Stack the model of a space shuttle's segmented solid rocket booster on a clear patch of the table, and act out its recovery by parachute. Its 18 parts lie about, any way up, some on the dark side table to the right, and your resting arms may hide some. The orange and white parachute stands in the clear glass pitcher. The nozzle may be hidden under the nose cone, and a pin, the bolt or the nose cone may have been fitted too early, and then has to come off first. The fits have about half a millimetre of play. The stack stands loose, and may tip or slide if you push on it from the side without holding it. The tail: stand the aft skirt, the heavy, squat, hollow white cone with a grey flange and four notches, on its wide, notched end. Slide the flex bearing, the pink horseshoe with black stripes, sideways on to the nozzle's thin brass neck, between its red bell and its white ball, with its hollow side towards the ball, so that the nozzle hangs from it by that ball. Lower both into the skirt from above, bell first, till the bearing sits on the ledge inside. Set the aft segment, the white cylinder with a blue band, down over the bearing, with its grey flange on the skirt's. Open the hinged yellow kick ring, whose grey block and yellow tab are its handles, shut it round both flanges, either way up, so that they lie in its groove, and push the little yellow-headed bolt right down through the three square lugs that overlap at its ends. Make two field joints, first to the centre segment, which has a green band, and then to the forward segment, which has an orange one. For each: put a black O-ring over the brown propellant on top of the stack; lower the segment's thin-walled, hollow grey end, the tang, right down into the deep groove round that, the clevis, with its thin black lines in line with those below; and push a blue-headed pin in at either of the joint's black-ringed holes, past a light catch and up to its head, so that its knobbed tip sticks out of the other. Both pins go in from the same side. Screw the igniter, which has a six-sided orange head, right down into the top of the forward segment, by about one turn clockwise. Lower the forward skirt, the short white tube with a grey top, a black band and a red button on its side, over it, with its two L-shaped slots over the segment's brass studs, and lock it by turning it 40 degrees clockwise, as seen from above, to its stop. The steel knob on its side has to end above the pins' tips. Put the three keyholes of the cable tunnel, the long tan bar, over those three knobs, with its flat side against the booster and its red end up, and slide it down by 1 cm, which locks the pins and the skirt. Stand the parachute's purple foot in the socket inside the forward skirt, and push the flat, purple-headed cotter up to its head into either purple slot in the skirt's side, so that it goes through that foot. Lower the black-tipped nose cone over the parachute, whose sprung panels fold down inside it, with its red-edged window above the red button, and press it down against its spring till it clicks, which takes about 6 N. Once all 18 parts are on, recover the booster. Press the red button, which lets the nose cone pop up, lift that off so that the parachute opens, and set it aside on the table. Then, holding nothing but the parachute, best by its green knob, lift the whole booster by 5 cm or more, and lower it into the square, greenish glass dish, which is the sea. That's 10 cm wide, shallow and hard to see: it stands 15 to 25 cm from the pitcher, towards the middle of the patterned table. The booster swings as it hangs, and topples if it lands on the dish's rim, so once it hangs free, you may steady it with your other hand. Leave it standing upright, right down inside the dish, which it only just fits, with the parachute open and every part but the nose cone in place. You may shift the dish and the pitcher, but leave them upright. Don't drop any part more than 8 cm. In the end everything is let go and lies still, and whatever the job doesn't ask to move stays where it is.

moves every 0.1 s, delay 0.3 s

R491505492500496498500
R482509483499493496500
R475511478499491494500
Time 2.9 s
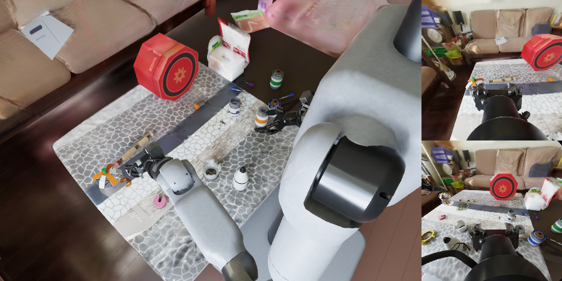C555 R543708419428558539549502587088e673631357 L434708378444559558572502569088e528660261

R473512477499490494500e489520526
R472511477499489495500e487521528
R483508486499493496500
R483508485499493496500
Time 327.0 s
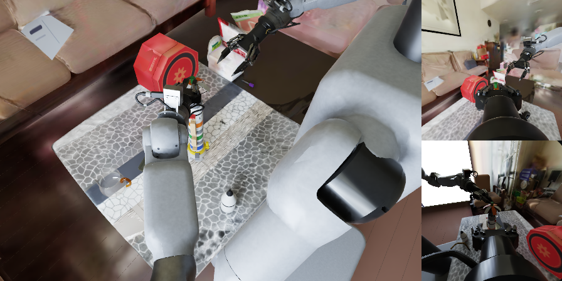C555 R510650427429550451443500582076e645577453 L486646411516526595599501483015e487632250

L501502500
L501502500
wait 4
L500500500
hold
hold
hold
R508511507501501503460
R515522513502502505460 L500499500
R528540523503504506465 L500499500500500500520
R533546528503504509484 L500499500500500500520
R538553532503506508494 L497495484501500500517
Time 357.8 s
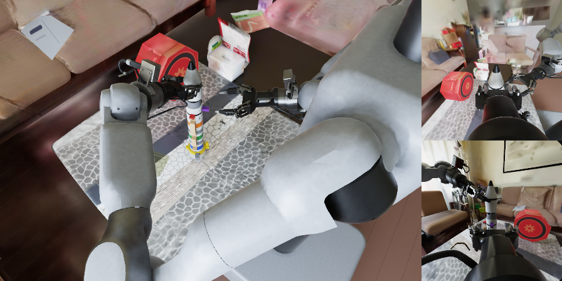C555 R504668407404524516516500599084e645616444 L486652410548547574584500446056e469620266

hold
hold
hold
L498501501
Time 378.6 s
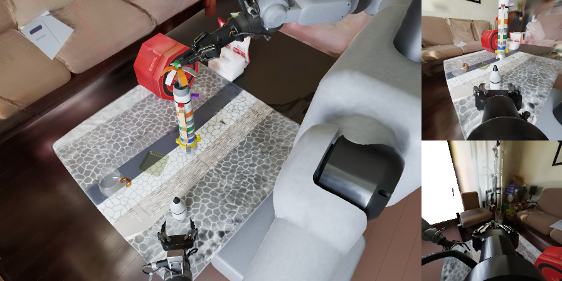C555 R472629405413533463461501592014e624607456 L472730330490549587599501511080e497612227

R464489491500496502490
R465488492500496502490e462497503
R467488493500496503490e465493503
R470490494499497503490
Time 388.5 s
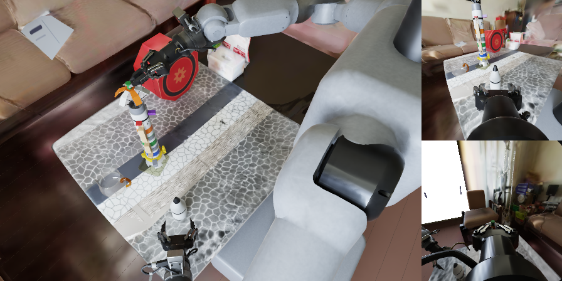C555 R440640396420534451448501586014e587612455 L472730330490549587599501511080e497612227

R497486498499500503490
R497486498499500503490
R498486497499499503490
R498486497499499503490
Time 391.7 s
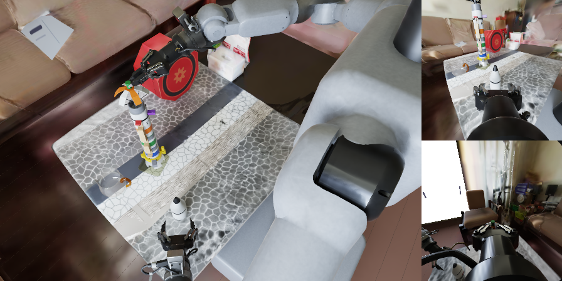C555 R440640396420534451448501585014e587612455 L472730330490549587599501511080e497612227

R497486498500500503490
R498485497499499503490
R498486497499499503490
R497486498499500503490
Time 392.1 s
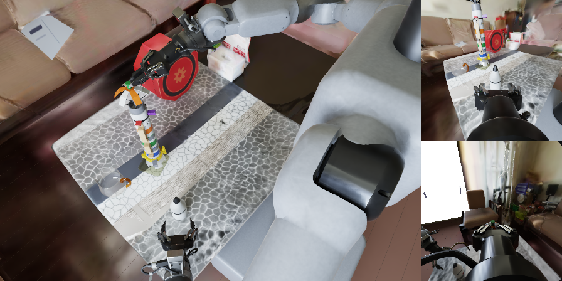C555 R440640396420534451448501586014e587612455 L472730330490549587599501511080e497612227

R497486499499500503490
R498486498499499503490
R498486497499499503490
R497486499499500503490
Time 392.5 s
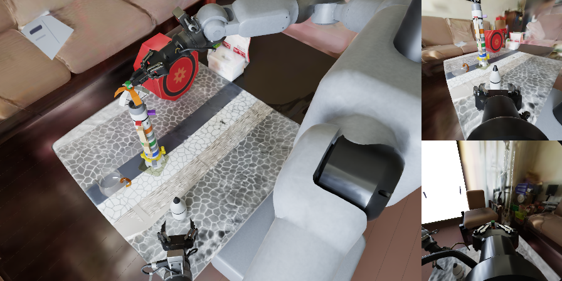C555 R440640396420534451448501586014e587612455 L472730330490549587599501511080e497612227

R497486499500500503490
R497486498499500503490
R498486498499499503490
R498486497499499503490
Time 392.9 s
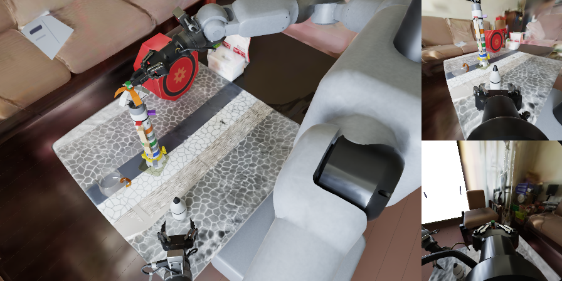C555 R440640396420534451448501586013e587612455 L472730330490549587599501511080e497612227

R497486498499500503490
R497486499500500503490
R498486497499499503490
R498486497499499503490
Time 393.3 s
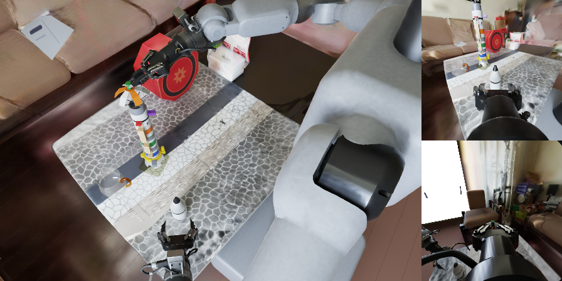C555 R440640396420534451448501586014e587612455 L472730330490549587599501511080e497612227

R497486498499500503490
R497486498499500503490
R498486497499499503490
R498486497499499503490
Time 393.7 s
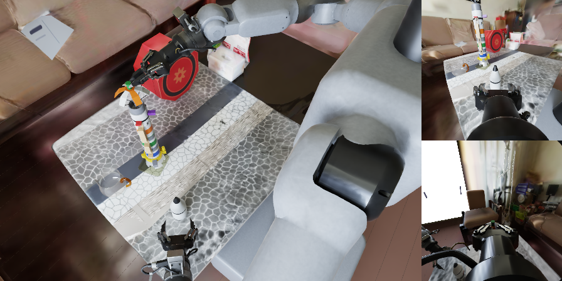C555 R440640396420534451448501586013e587612455 L472730330490549587599501511080e497612227

R497486498499500503490
R497486498499500503490
R498486497499499503490
R498486496499499503490
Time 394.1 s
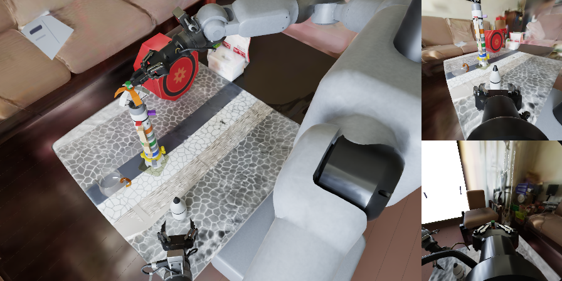C555 R440640396420534451448501586013e587612455 L472730330490549587599501511080e497612227

R496487497499499503490
R496487497499500503490
R496487497500500503490
R496488496499499503490
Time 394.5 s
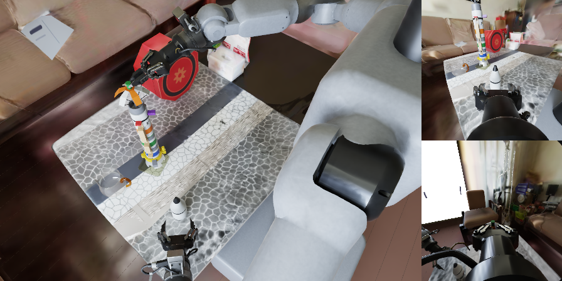C555 R440640396420534451448501585013e587612455 L472730330490549587599501511080e497612227

R496488495499499503490
R496488496499500503490
R496489496499500503490
R496489495499499503490
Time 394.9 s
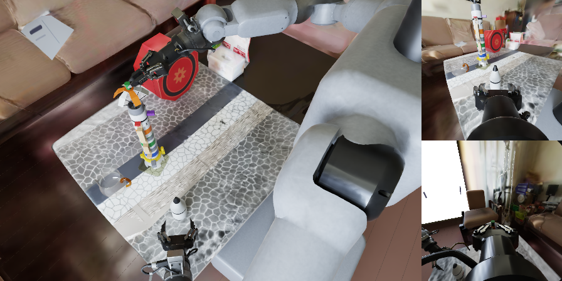C555 R439640395420534451448501585013e586612455 L472730330490549587599501511080e497612227

R496488496499499503490
R496489497500499503490
R496489496500499503490
R497491497499499503490
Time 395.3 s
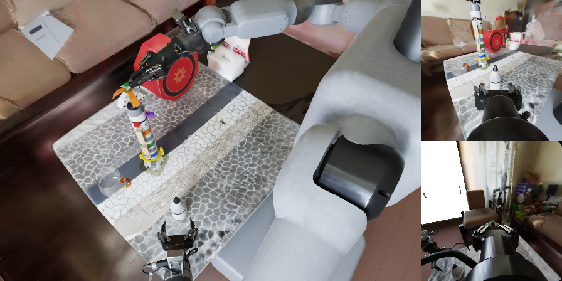C555 R438641395420533451448501586013e586613454 L472730330490549587599501511080e497612227

R497492498499500503490
R497495498499500503490
R498496497499499503490
R498495497499499503490
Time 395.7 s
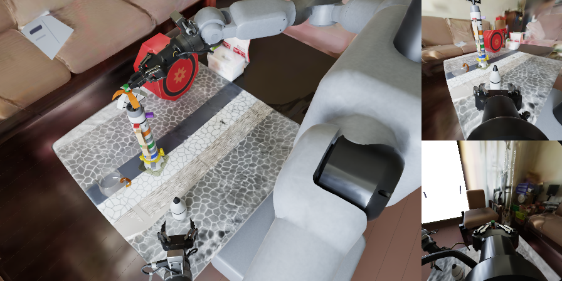C555 R438642395420534451448501585013e585613454 L472730330490549587599501511080e497612227

R498495498
R498495498
R499497498
R500499499
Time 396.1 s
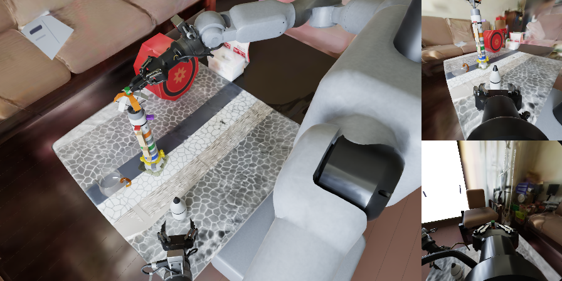C555 R438644395419533451448500585014e586614454 L472730330490549587599501511080e497612227

R501502499
hold
hold
hold
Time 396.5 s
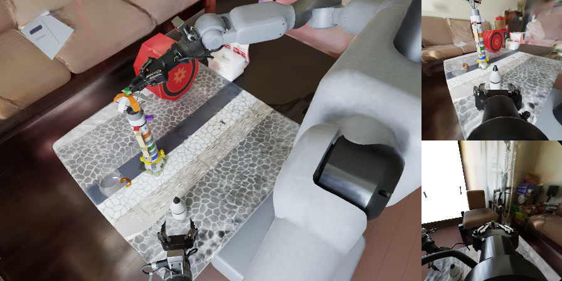C555 R438645394419531450448500585014e586615454 L472730330490549587599501511080e497612227

hold
R502500501
R502500502
R503500501
R503500501
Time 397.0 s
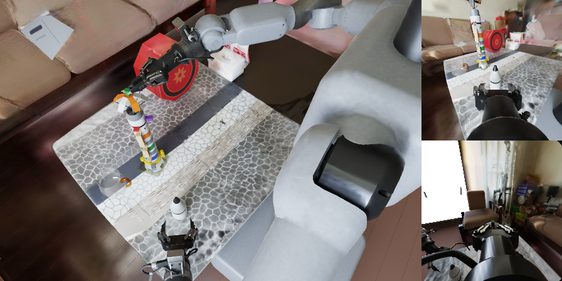C555 R438645395419531450447500585014e586615454 L472730330490549587599501511080e497612227

R503500502
R503500502
hold
hold
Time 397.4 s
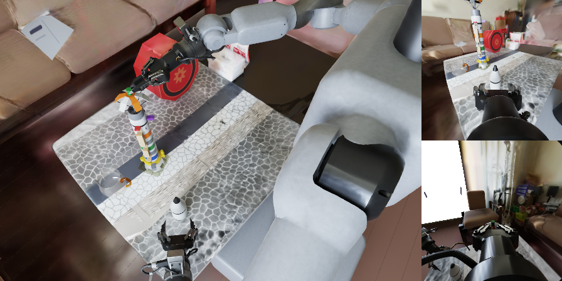C555 R439645395419531450447500585014e587615454 L472730330490549587599501511080e497612227

R500500500500500500540
R500500500500500500540
R500500500500500500537
R500500500500500500518
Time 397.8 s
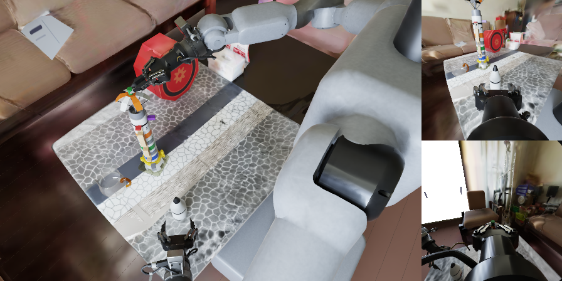C555 R440645395419531450447500585019e588615454 L472730330490549587599501511080e497612227

R500500500500500500505
hold
hold
hold
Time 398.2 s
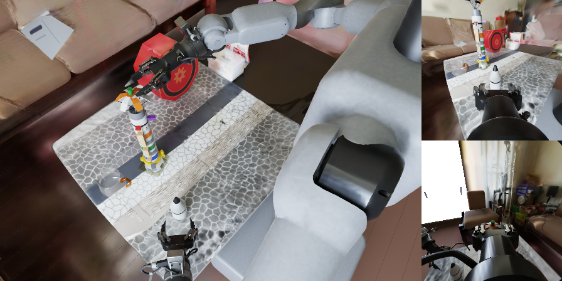C555 R440645395419531450447500585056e588615454 L472730330490549587599501511080e497612227

R506497503
R511495507
R516492510
R519490509
R522486512
R525482513
